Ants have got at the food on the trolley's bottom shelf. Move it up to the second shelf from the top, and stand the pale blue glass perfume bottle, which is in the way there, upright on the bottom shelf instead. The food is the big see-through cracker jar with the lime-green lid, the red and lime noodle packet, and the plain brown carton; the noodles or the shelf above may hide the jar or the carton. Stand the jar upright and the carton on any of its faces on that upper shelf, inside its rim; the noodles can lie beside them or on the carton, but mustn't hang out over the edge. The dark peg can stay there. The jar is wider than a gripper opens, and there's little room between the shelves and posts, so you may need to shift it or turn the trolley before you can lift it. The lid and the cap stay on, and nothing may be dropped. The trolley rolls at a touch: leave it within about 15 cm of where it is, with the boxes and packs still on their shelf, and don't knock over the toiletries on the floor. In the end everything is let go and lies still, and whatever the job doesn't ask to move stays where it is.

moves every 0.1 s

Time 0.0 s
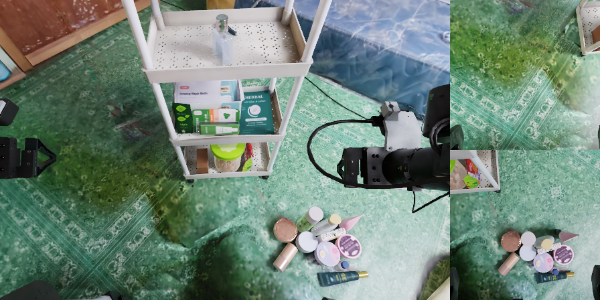C558 R564604304499589545600501499098 L398601308500587549600501499098

R489490505505497501463 L509508503501505500460
R478480509510495503463 L518517507503510501460
R473474512514494504482 L523518507504513501472
R469467513517494505500 L528513507507516503489
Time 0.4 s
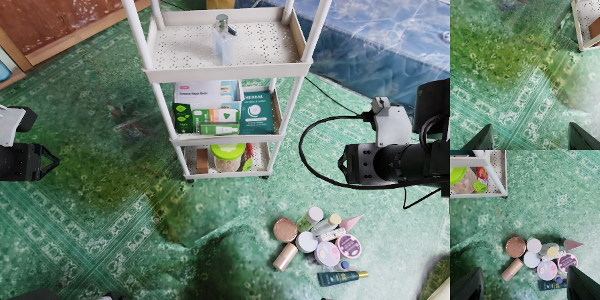C558 R559603307496587550600502505062 L401609310503587549600500493052

R465461512519493506500 L528509509509518505495
R464459510519493507500 L528510509509518505500
R464458511519493507500 L529513510509519505500
R464458511519493507500 L530515510510520505500
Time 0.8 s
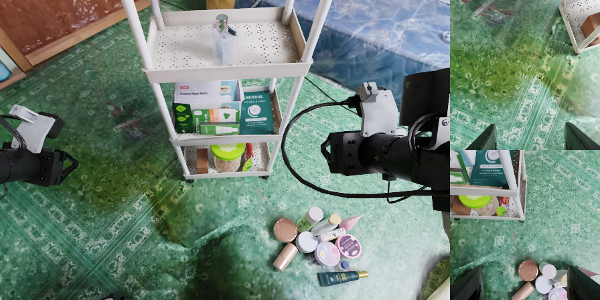C558 R548595312488577562599504514062 L408616314507584554597507478050

R468461509517494506500 L528512508509518505500
R468462510516494505500 L528512508509518505500
R467461512517494505500 L528513509510518506500
R471463512516495505500 L527512507509518505500
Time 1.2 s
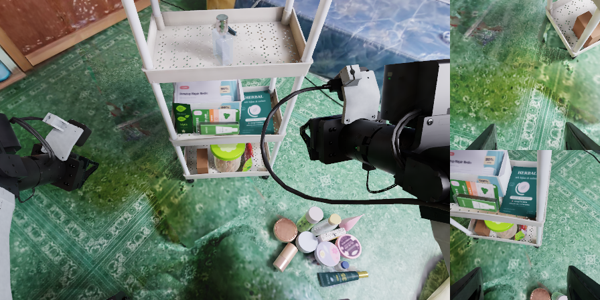C558 R538587317479568571597506523062 L414622317510580559593514465050

R472467513514496504500 L527513506508517505500
R470467515514496504500 L526512508510518506500
R469468517514495504500 L527512507510517506500
R469470518514495504500 L526513506509517506500
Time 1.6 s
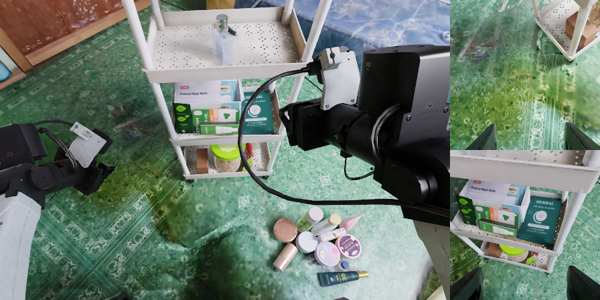C558 R526580323471555578595505532062 L421629320515576563585523452050

R468469518515496503500 L527512506510517507500
R467468517515496503500 L526513506510517507500
R469470520514496503500 L527513506510517507500
R470471523513497503500 L527513506510517507500
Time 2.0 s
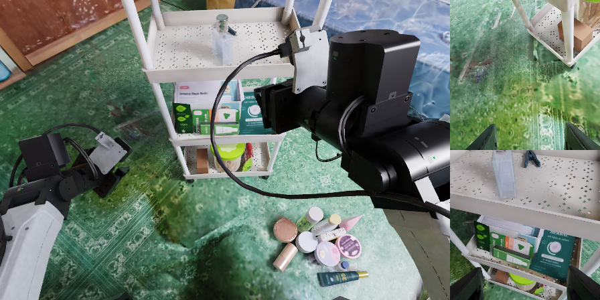C558 R515573330464543583592502539062 L428636323519571567575534443050

R470473523512497503500 L526513505510517507500
R472479526510497502500 L527519505509517507500
R476483529509498502500 L528524506509518508500
R482486525507499501500 L525522504507516507500
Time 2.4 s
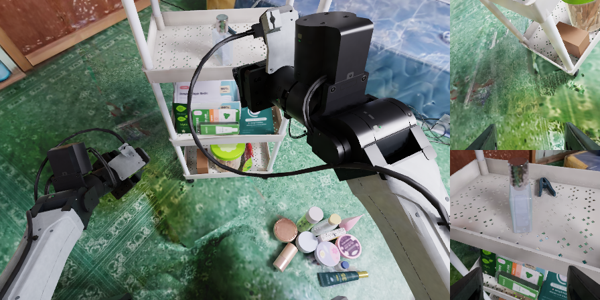C558 R506571340461536584591501542062 L435643326524566571563545437050

R486491520504499500500 L526525504507516508500
R489490518504500500500 L528526506510517510500
R492486511505500501500 L531529506512518512500
R495485505505500501500 L530533505511517513500
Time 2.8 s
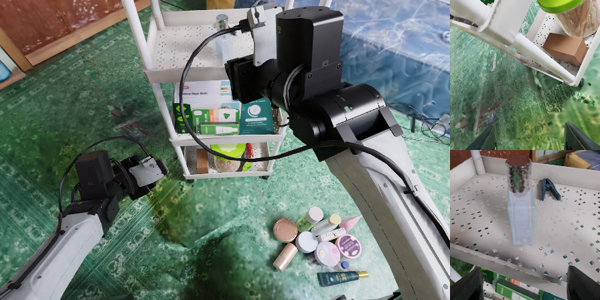C558 R503574346461538584591501542062 L444651330530559575547559435050

R497484500505499501500 L529532504512517513500
R499483498505499501500 L529532504512517514500
R499483498505499501500 L529530503512516514500
R498484498504499502500 L530530503513516514500
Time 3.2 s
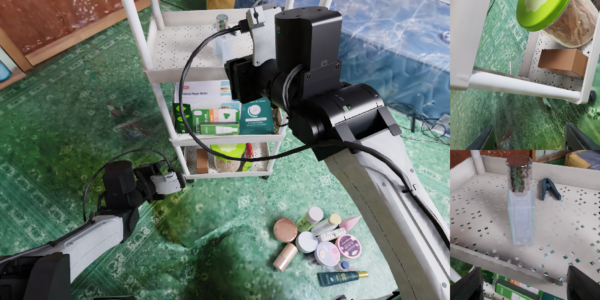C558 R503574346461538584591500542062 L455660333537550579528575440050

R498484498504499502500 L530529502514515514500
R498483498504499502500 L529530502513515515500
R498483498504499502500 L530530502514515515500
R498483498505499502500 L529529503515514514500
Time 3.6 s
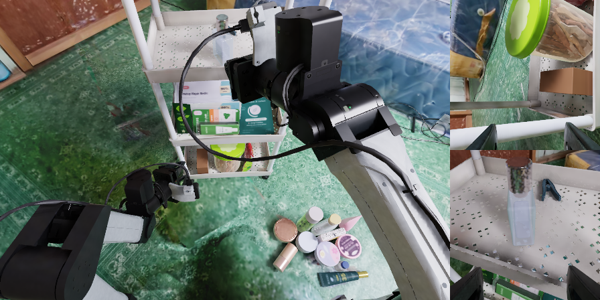C558 R503574346461537584591500542062 L464667335544541580512586450050

R499484498504499502500 L531528505516513514500
R499485498504499501500 L531527507516512514500
R498485498504499501500 L521517507512509510500
R499485498504500501500 L518510513512507508500
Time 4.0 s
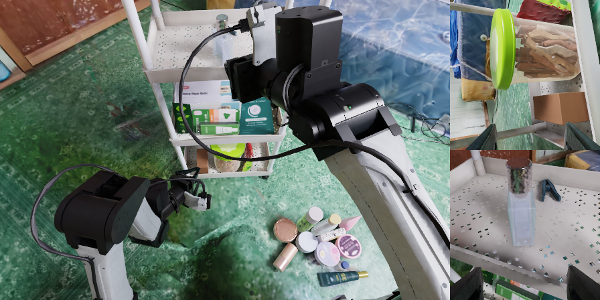C558 R503574346461537584591500542062 L474677335551534579495593463049

R499485498504499501500 L518503518514506506500
R498485498504499502500 L521506518513506506500
R498485498504499501500 L515505512509504505500
R498485498504499501500 L511502513507502504500
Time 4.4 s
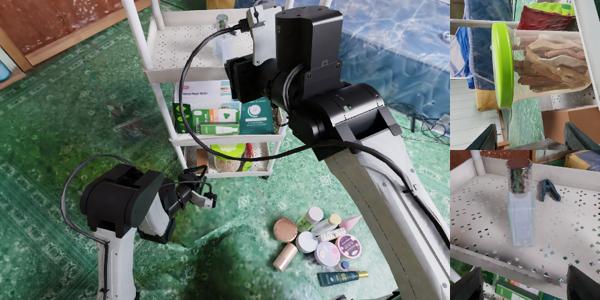C558 R503574346461537584591500542062 L479679339554529579489596473049

R498485498504499502500 L509499514506501503500
R498485498504499502500 L509498515505501502500
R498485498504499501500 L508498514504501502500
R498485498504499501500 L507500513503501502500
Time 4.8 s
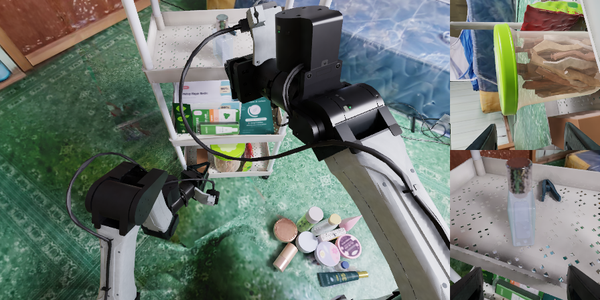C558 R503574346461537584591500542062 L481679342555527579488596475049

R498485498504499501500 L506500511503500502500
R498485498504499501500 L505500507503500502500
R498485498504499502500 L504500506
R498487498504499501500 L503497507503500501500
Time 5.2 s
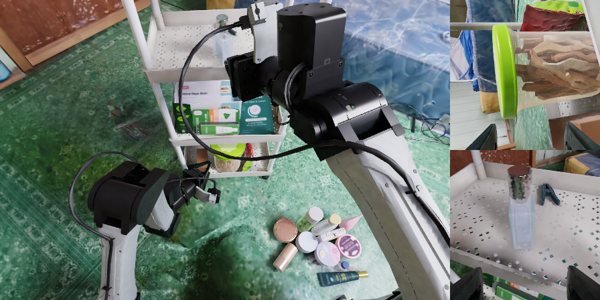C558 R503572346461536585591500542062 L482680343555527579488596476049

R498491498 L503493508504501500500
R498492498 L503493508504501500500
R498492498 L502494507504500500500
R498492498 L502494507504500501500
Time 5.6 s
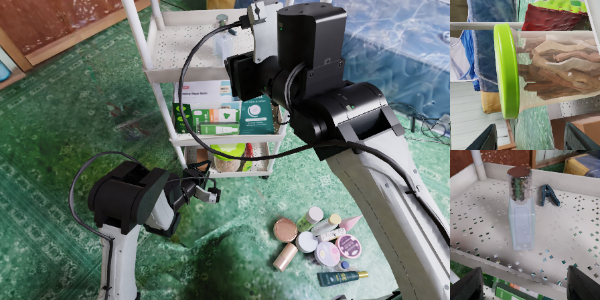C558 R503572346461535585591500542062 L482679343555526579488596476049

R499492498 L502495507503500501500
R499492498 L502495507503500501500
R499492498 L502495507503500501500
R498492498 L502495507503500501500
R498492498 L502495507503500501500
R499493498 L502494506503500501500
R499493498 L502494506504500501500
R499493498 L502494506504500500500
R499494498 L502494506504500500500
R499493498 L502495506503500501500
R499494498 L502496506
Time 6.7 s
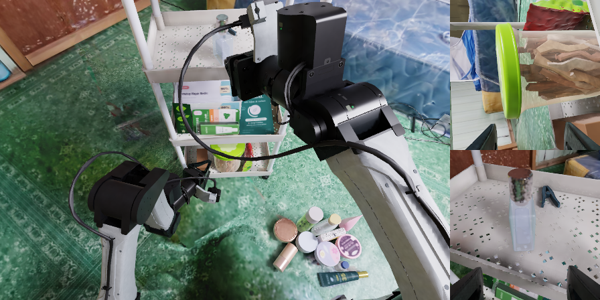C558 R503571346461535585591500542062 L482679344555526579488597477049

R499493498 L502496506
R499494498 L502495506503501501500
R499494498 L502495506503501501500
R499494498 L502495506503500501500
R499494498 L502495506503500501500
R499494498 L502495507503500500500
R498489499 L512491517507497499500
R496485500503500501500 L521487528510494497500
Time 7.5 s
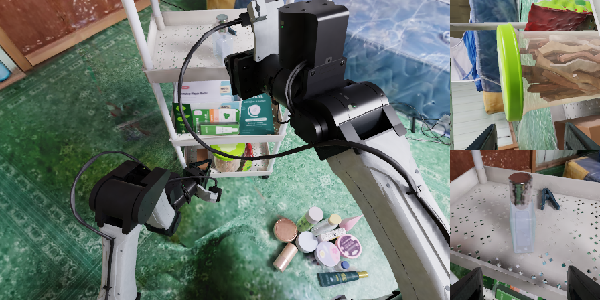C558 R503569345460533585591500542062 L484678345555524580488597480049

R497487501503500501500 L519488525508495497500
R492501513 L513495520506495497500
R489510525 L508500518506495496500
R485515534497501499500 L509505518504496497500
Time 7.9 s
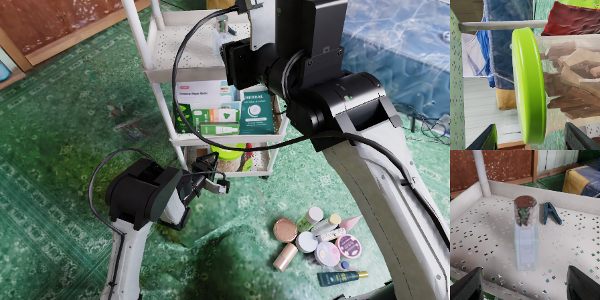C558 R500567349459531586590500543062 L488677351553516583491599486049

R485516533497501499500 L509506515501498499500
R488513528 L507502515500498499500
R493509518 L505500512
R494506514 L505500508
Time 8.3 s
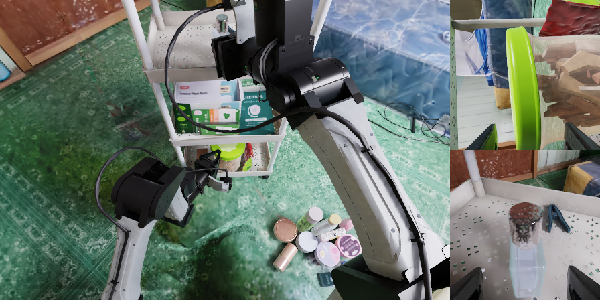C558 R496571358460533585590500543062 L490679354552517584491599486049

R495505513499501500500 L504500506
R495506514 L504499505
R495509513 L504499505
R496511511497501499500 L504499505
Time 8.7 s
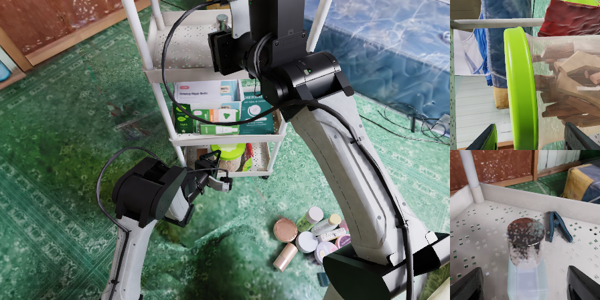C558 R494571361460532586590500543062 L490679354551517584491599485049

R497509509497501499500 L504499505
R497507509 L503499505
R497506509 L503499504
R497506509499501500500 L502499502500500500500
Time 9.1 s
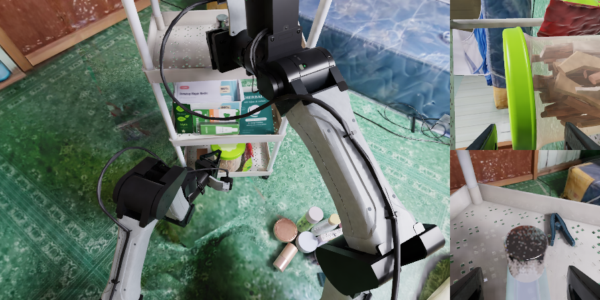C558 R493571363460533585590500543062 L490679354551517584492599485049

R498507507 L502498502
R499507505 L502498502
R499506504 L502496502
R499505504 L502496502
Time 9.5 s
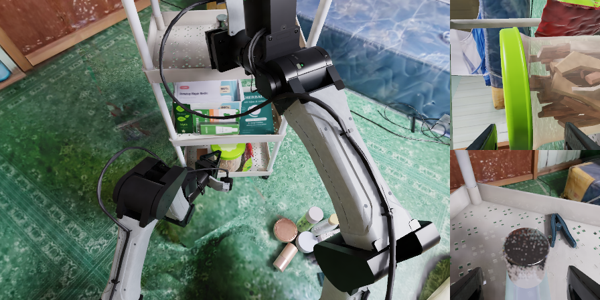C558 R493572364460533585590500543062 L490680354551518584491598484049

R500505503 L502496502
R500505503 L502496502
R500505502 L502496502
R500505502 L502496502
R500505502 L501496503
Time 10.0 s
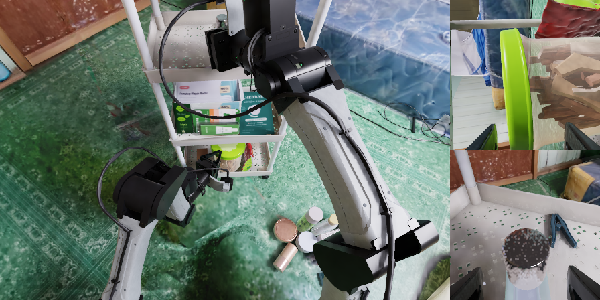C558 R493572364460533585590500543062 L490680354551518584491598484049

R500505502 L501496502
R500505502 L500496502
R500505502 L500496502
R500505502 L500496502
R500505502 L500496502
R500507503499501500460 L501482506505500498460
R499508504499502500460 L503467511509500496460
R499510505499502499460 L503460513510500496471
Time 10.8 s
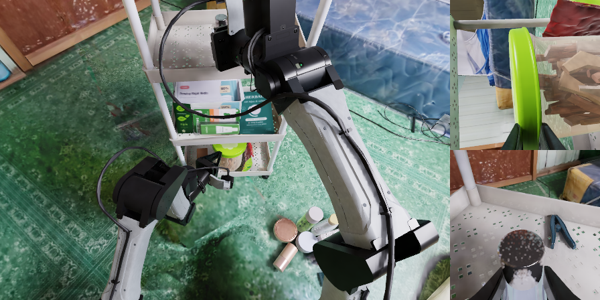C558 R493572365460532586591499542027 L491678355552516584492599487015

R499511504498501499473 L502461510509500496485
R499511504498501499474 L503455511511500496486
R499511504498501499474 L502457511511500496486
R499511504 L502458511511500496490
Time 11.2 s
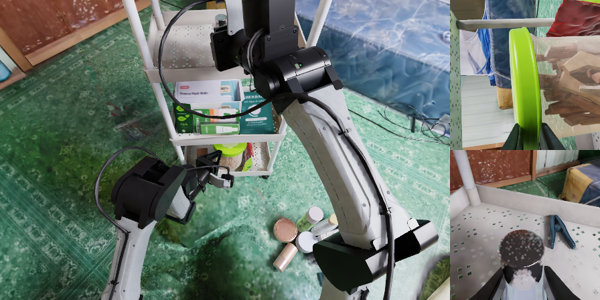C558 R493572365461532586591499542027 L491677356552515584492599487015

R501499499499501500490 L502454513511500496490
R503486495501501501490 L502449515511500495490
R507474487503501502490 L501446512512500495490
R509462481507500504490 L500446509512500495490
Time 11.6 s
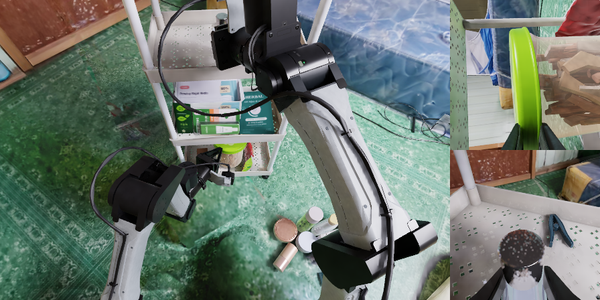C558 R494570364461533586591499542027 L491673357552514585493599488015

R511456477509500505490 L499451505510500496490
R513452473509500505490 L498451501508500496490
R515446468510500505490 L497449497507500497490
R513456472509500505490 L495453492507500497490
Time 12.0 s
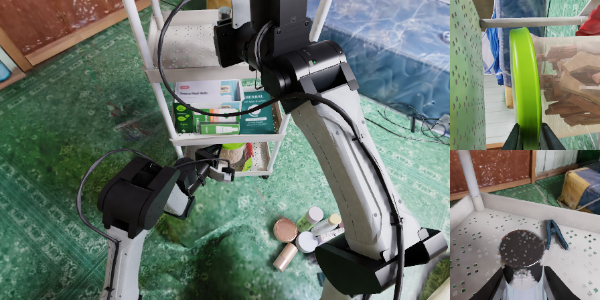C558 R495565361461530587591499542027 L491666357552512585494599490015

R511467477507500504490 L496458490507500497490
R508476482505500503490 L496468493506500497490
R506485487503500502490 L497474496505500498490
R504491492 L497483498504500498490
